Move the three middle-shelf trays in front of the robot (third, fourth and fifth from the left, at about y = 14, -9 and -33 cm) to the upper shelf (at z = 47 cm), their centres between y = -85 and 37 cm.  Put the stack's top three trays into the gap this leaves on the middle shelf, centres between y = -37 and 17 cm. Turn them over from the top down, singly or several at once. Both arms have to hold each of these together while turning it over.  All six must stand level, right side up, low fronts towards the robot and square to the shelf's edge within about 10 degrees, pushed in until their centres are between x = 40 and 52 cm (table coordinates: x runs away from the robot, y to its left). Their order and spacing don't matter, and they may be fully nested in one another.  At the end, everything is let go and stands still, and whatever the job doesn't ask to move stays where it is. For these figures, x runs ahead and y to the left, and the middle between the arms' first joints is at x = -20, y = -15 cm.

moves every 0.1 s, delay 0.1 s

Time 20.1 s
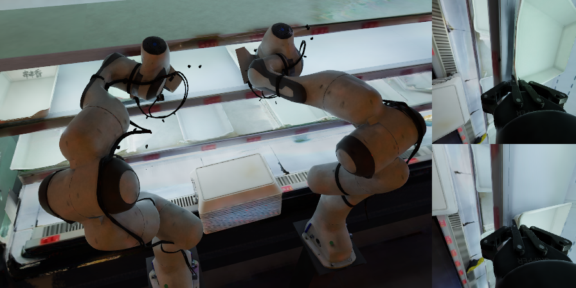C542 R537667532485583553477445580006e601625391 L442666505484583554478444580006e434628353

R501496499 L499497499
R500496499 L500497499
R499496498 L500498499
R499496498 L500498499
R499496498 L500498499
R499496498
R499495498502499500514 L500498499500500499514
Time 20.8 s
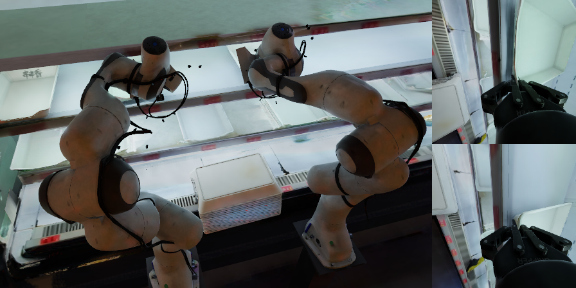C542 R537667532485583553478445580006e601625391 L442666505484583554478444580006e434628352

R499495498502499500508 L500497499500500499508
R499494496501500500516 L500496498500500499516
R501497491499500500505 L500500494499500499505
R502494486498500500514 L501500489498500499514
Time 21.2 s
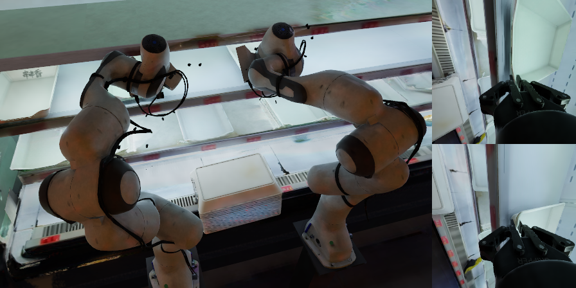C542 R537665534485581556478442578018e601625391 L442663506484581556478442578018e434628352

R504492482497500500507 L502498485497499499507
R506485474496500499514 L504490477496499499514
R508480466495500499508 L505483470495499498508
R506485454495500499508 L506487459495499497507
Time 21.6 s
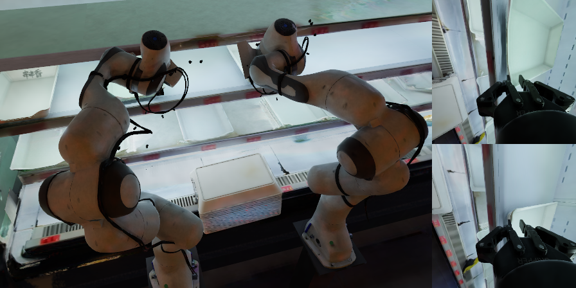C542 R537660533484580558479439577028e601625390 L442658505483580558479440577029e434628351

R504492444495500499500 L507495451495499496500
R503501438494500499500 L509504444495499495500
R503508449494500499500 L508512455495500495500
R503516448494500500500 L508519459494497493500
